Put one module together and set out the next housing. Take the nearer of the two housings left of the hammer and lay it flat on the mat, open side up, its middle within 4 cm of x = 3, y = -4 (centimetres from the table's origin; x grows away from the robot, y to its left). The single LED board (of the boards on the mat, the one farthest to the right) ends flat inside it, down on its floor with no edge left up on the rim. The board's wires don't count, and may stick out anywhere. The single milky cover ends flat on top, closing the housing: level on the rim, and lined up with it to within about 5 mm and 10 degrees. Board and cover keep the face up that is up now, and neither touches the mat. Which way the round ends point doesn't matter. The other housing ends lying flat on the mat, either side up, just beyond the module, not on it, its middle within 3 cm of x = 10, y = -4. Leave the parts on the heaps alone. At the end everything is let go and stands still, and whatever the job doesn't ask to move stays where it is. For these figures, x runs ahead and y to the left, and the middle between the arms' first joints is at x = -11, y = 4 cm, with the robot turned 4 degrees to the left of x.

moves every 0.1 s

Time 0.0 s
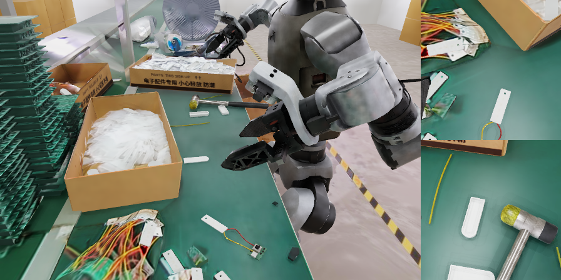C530 R499558480427561468460501592083e566549482 L505558344424556531536498593083e569554344

R501503499501496499460 L497503502498504496460
R502507498501491498460 L494507504496507491460
R504515497503482495471 L489515507491514484468
R506520496505474494490 L486522510488518479487
R508527494507465493500 L485530511486519478500e475464474
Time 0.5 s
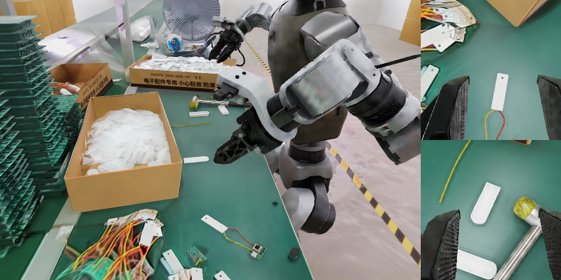C530 R500563479440565454440501580041e566546484 L501563346443574535553501585037e564547337

R510532493508460492500 L487535510486518480500e472467480
R512538492511456493500e482481516 L492538510492513486500
R513540492512454494500e477482516 L495540506496508492500
R514541491512454495500 L498540503498503497500
R513541491511455497500 L499539500
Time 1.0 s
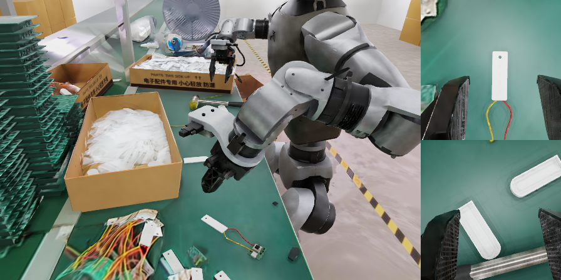C530 R504580475483578440403499526041e557540490 L499581349462586534565498576037e557542333

R513540492511459498500 L498536500
R514539494511462499500e475499504 L498534499
R512533496509471499500e480496504 L498530499
R509528497507478500500 L497525499
R505521497503488500500 L497517499
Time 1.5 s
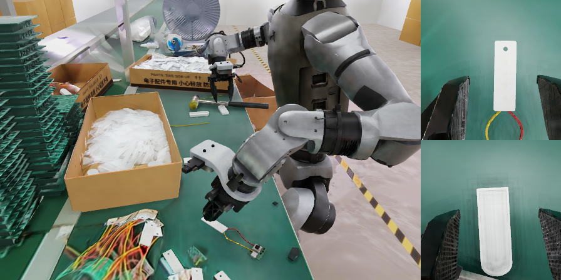C530 R509594472511586450402500480041e547542491 L499595349463587533565498576037e559548336

R502514499502494500500 L497511499
R500507500e495495502 L497504500
R498501500e496492503 L497500500
R498498499 L496497500
R497497497 L496497500
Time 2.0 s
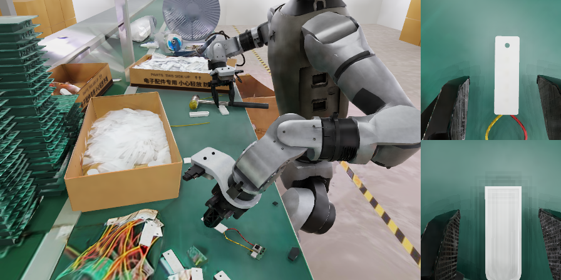C530 R510598473513587452403502476041e546542491 L499598349463587533565499576037e559549336

R497497499 L497497500
R497497499 L497497500
R497497499 L497496500
R497497499 L497496500
R497497499 L497496500
R497497499 L497497500
R497498499 L497497500
R498498499 L497497499
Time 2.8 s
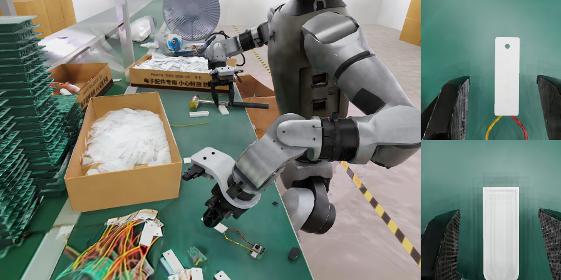C530 R510597472513586451403501476041e546541491 L499598349463587533565499576037e559549336

R498498500 L497497500
R498499500 L497497500
L497497500
L497497500
L497497500
L498497499
L499498499
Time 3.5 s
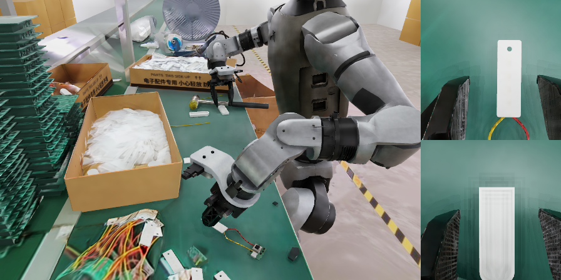C530 R509597472512586451403500476041e545541491 L498597349462586533565500576037e559549336

hold
hold
hold
R500503500 L502505501
R499507500499500501500 L504510502
R500511501 L504514504500501499500
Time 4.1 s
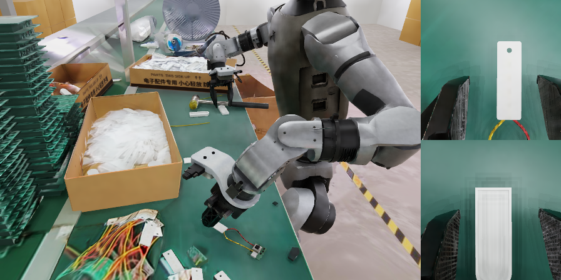C530 R509598472511586450403499476041e545542491 L499599349461586533565501576037e559549337

R500514502e494501500 L504517504
R501512502e494498501 L502514503500501499500
R503511502 L499511502
R503506500 L499506501
R502502501500501499500 L501503501
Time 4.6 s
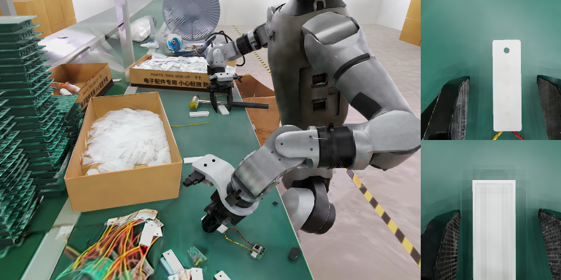C530 R508602473511586450403499476041e543543490 L499602350462586533567501575037e559551338

R502500501 L503503501
L503503501
L503503501
L503503501
L503503501
L503503500
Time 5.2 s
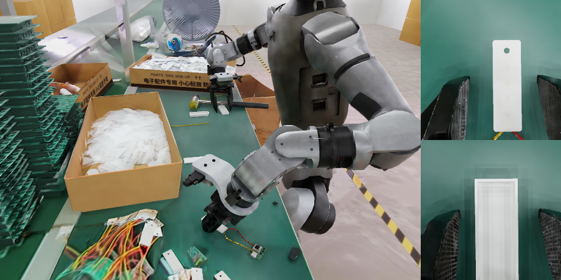C530 R509602473512586450403500477041e543543490 L499602350461586533567501575037e559551338

L503502500
L503502500
L503502501
L502502501
L502502500
L503502500
L503502500
L502502500
L502502500
R500500500500500500460 L502502500501500499463
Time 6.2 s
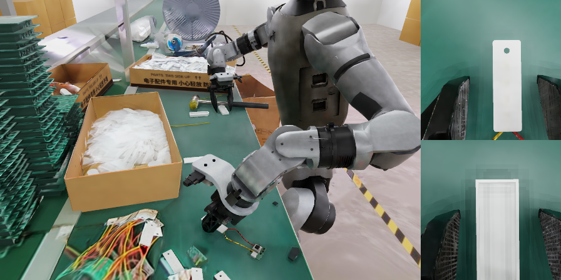C530 R509602473512586450403500477033e543543490 L498602350461586533567502575030e559551338

R500500500500500500460 L503502500501500499463
R500500500500500500475 L503502501501500498478
R500500500500500500480 L503502501501500498486
R500500500500500500480 L504502501501500498486
R500500500500500500480 L503502501501500498486
R500497500 L504498501
R500493500 L504493501
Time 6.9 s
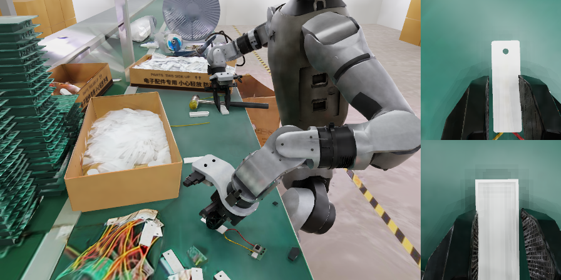C530 R509602473512586450403500477021e544542491 L499602350462586533566501575015e559551337

R499489490500504500490 L504486506501505499490
R498486481500508500490 L501481511500510500490
R496488463500514501490 L502482523500522501490
R493491450500519502490 L504486533501531501490
R493495438500524502490 L506491543501541501490
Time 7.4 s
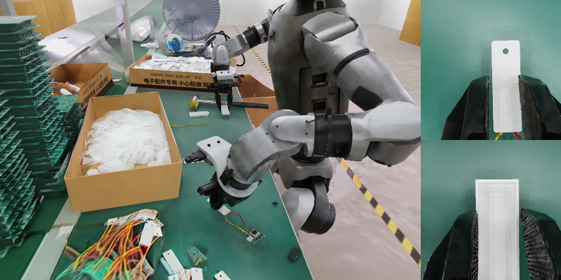C530 R509597460503586450400500495021e547539491 L501597358473586543584499554015e556547335

R493497435500526501490 L509496548500546501490
R497501435500527499490 L512499550500549500490
R500503438501526498490 L514501550500549499490
R505508450502521497490 L515503544499545499490
R508512461503517496490 L516505539499541498490
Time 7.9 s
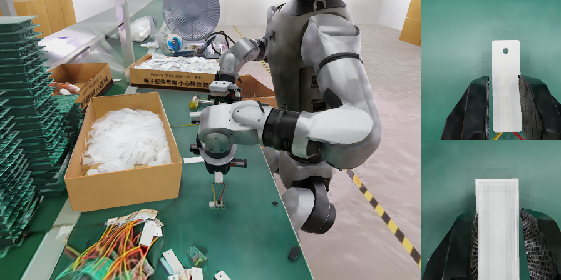C530 R505597432483585450406500533021e543553485 L503595380506585552599501486015e541549335

R508515479503510497490 L513504527499530498490
R505514491503505499490 L509503518498522499490
R502511498 L505502507498511499490e486494501
R500508497 L501500503499506500490e490490497
R500504497e499498502
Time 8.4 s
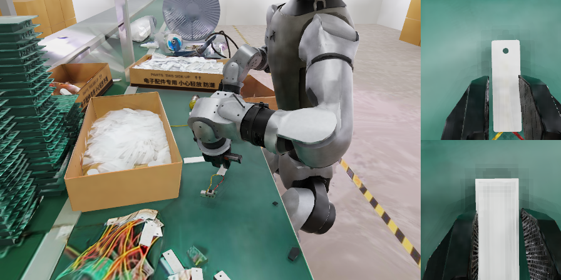C530 R507602429481587455408501540021e542559480 L506596386520586546593499462015e534550338

R500502496e499498502 L500498502
R502500495 L498497501
R502500496 L497497500
R502500496 L497497500
R502500496 L497497500
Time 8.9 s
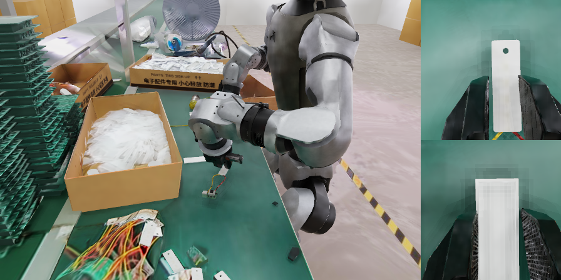C530 R506602429480587455408500540021e541558480 L507597386521586547593498462015e533550338

R501500496 L497497500
R501500496 L497497500
R502500496 L497497500
R501500496 L497498501
R501500496 L498499500
R502500496
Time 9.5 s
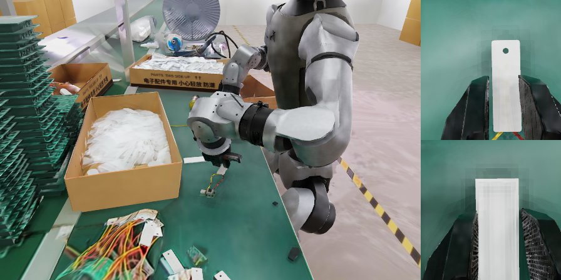C530 R506602429481587455408500540021e541558480 L506596386520586547592499462015e533549338

R502500496
R501500496
R501500496499498500520
R502500496499498500520
R501500496499499500515
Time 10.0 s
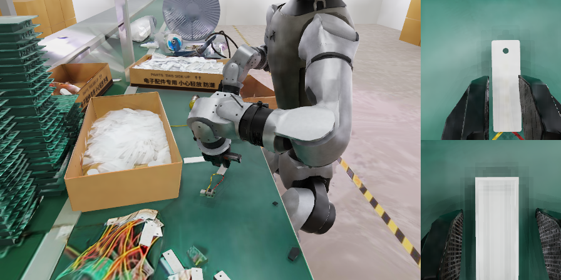C530 R506602430481587455408500540038e541558480 L506596386520586547592499462015e533549338

R501500496
R501500496
R501500496
R501499496
R501496496
R501492496
R500486497499495501500 L501500508
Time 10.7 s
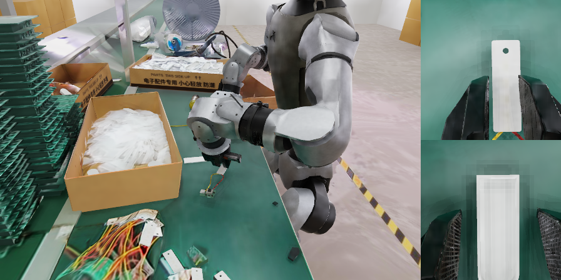C530 R507602430481588455408501540039e541558480 L506596386520586547592499462015e533549338

R498482499499491501500 L501500515
R496484505501483500500 L502500532e482508512
R495488509501477499500 L503501543e475512520
R493494513502468499500 L506502554499501499490
R493498515502463499500 L508504559
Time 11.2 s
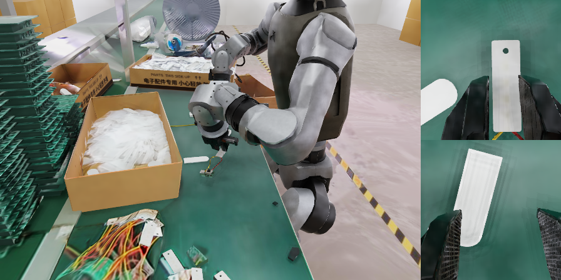C530 R504596435497589455400501509039e533547487 L506595405521585549592501460015e524554346

R491500520503456500500 L506505561
R495502514501469500500 L504506535497499500490
R499503507501484500500 L501507510496499500490
R501502501500495500500 L499504498
hold
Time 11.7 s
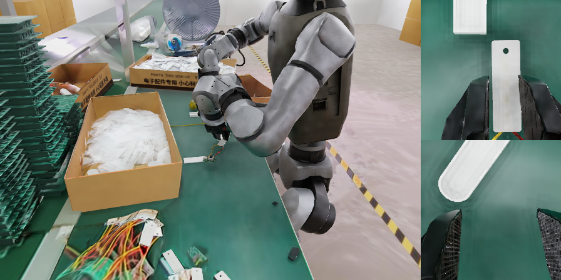C530 R502596439512589457403502477039e529541489 L507596417521586546592499460015e517558357

R497500499
R497500500
R497500500
R497500499
R497500499
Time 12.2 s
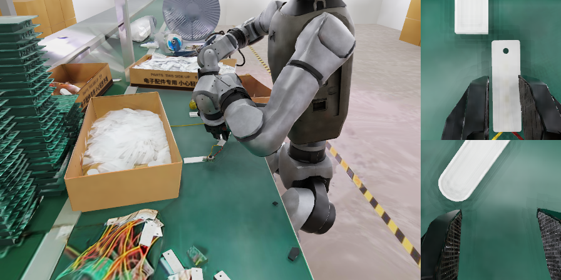C530 R502596439512589457403502477039e529541489 L507596417521586546592499460015e517558357

R497500500
R497500499
R497500499
R498500499
R496500502501495502500
R495500504501491502500
R492500510503482503500
R491501515504475503500
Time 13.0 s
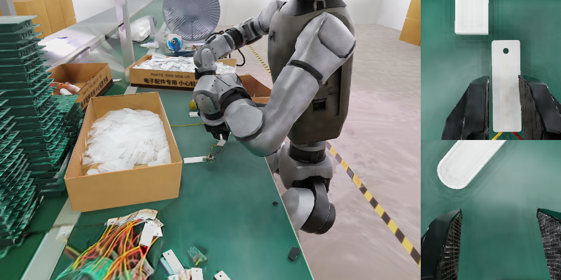C530 R501595441516590460407501464039e527540488 L507596417521586546592499460015e517558358

R489501521505467503500
R488502525505461503500
R488502528505456504500 L501500506
R488502531505453505500 L501500511
R488502532505452505500 L501502521
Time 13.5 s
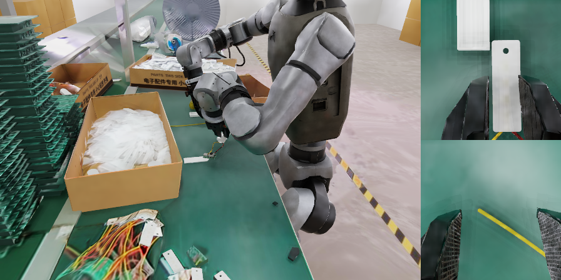C530 R496595451528593477438499421039e520540485 L508595419521586547591500459015e516559359

R487502532504452505500 L500504526
R488502531504455505500e476493485 L500506529
R489502530503458505500e478492485 L499508527499499500490
R493504526503464504500 L499508518
R495506522502469502500 L498507510
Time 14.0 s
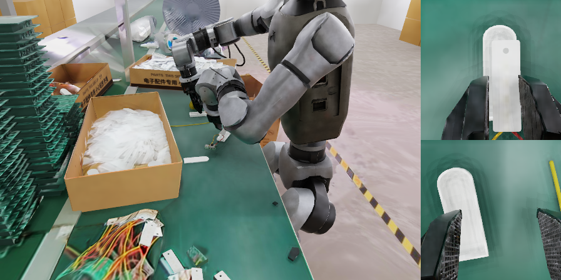C530 R490597463527596499503498400039e510539478 L509597432522586547591500459015e513560371

R494503516501479502500 L498505504
R493500511501487502500 L498502502
R497500509503494501500
R500502506503497500500
R498500502
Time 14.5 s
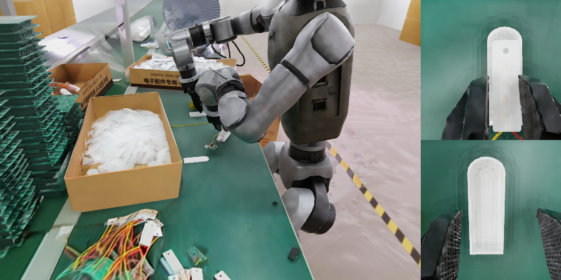C530 R489597466525597503517498402039e508537476 L508598433521586546591499459015e513560372

R497499501
R497499501
R497499500
R497499500
R497499500
R497499500
R497499500
R497499500
R497499500
R497498500
R497499500 L502502501
R497499500 L503503502500501500490
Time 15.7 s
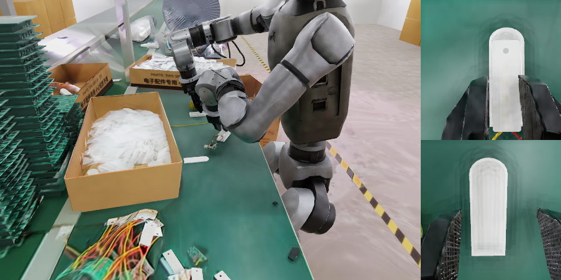C530 R490598466525597503517499402039e508537476 L508598433521586547591500459015e513560372

R497498500 L504505503
R497498500 L505507502
R497499500 L504506501
R497499500 L503505500
R497499500 L501502500
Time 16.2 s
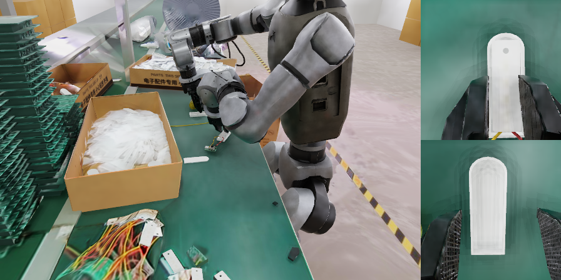C530 R489597466525597503517499402039e508537476 L509600434521586546591501458015e514561373

R497499500 L500500499
R497499500
R497499500
R497499500
R498499500
R497499500
R497499500
R498499500
R498499500
R498499500
R497499500
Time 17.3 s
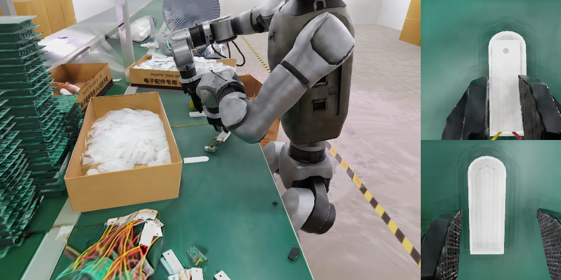C530 R489597466525597503518499402039e508537476 L508599434521586546591500458015e514561373

R497499500
R497499501
R497499500
R497499500 L502501499
R498499500 L503501499499501500490
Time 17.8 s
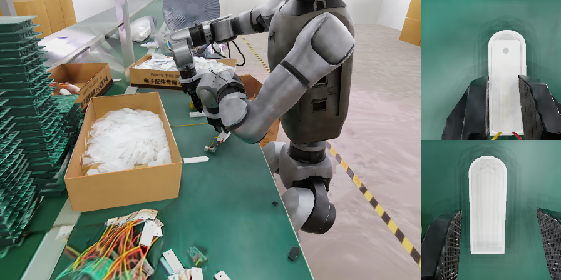C530 R489597466525597503518499402039e508537476 L509600434521586546591500458015e514561373

R498499500 L502500499
R497499500 L501500500
R498499500
R498499500
R498499500
R498499500
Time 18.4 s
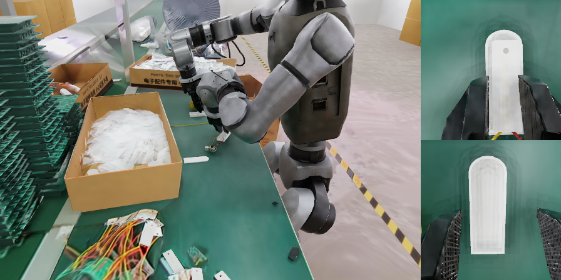C530 R489597466525597503518499402039e508537476 L509599433521586546591500458015e513561373

R498499500
R498499500
R498499500
R498499500
R498499500
R498499500
R498499499
R498499499
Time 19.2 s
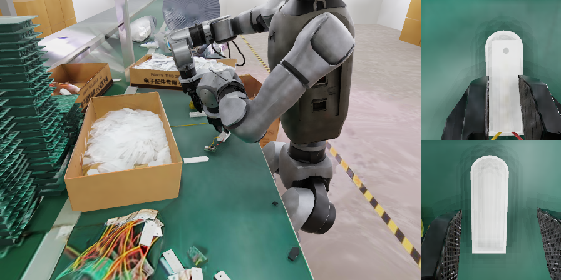C530 R489597466525597504518499402039e508537476 L509599434521587545591500458015e513561373

R498499499
L500500500501500500518
L500501500500500500518
L500500500500500500513
hold
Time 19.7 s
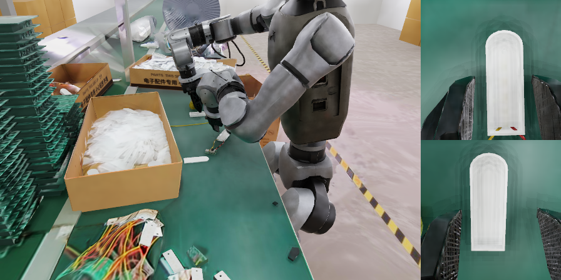C530 R489597466525597504518499402039e508537476 L509600434521587545591500458031e513561373

hold
hold
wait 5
L500498500500500500511
L500495499500501500511
L494493490498509502506
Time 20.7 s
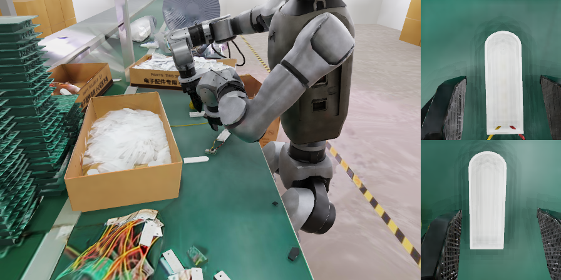C530 R489597466525597504519499402039e508537476 L509599433522587545590500456041e512559372

L488492481495516503500
L480495467492528506500
L477498459490536507500
L473501451490542510500
L473501450490545511500e485465487
